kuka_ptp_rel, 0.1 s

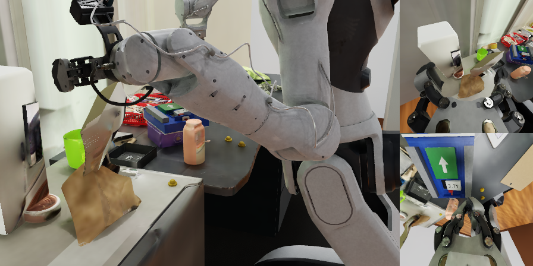R joints 51 -84 -71 -101 131 37 10, 393 -156 189, 0 0 -100, -64 -77 0, 0. L joints 93 -73 -148 -118 12 -50 -76, 361 445 356, 89 -39 -25, -40 -92 -1, 120. Camera -169 1136 543, 36 -86 -35, -92 -39 -1

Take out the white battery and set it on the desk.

R: PTP_REL {A1 -2.29, A2 -1.73, A3 0.37, A4 2.63, A5 0.96, A6 0.31, A7 -0.44}
R: GRIP(40.0)
